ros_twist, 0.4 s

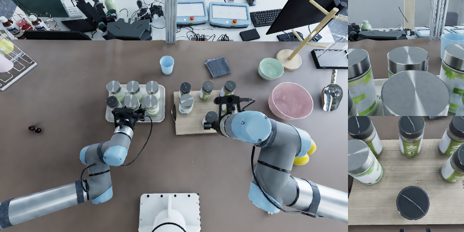R 395 -198 155, 30 1 -95, 3 -100 0, 31. L 530 179 54, 88 -6 -47, -8 -100 0, 66. Camera 197 -10 814, 34 -2 -94, -1 -100 1

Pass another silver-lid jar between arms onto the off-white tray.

right_twist: {linear: {x: -0.004, y: 0.002, z: -0.040}, angular: {x: 0.00, y: 0.00, z: 0.00}}
right_gripper: {position: 0.030}
left_twist: {linear: {x: 0.000, y: 0.000, z: 0.000}, angular: {x: 0.00, y: 0.00, z: 0.00}}
left_gripper: {position: 0.081}
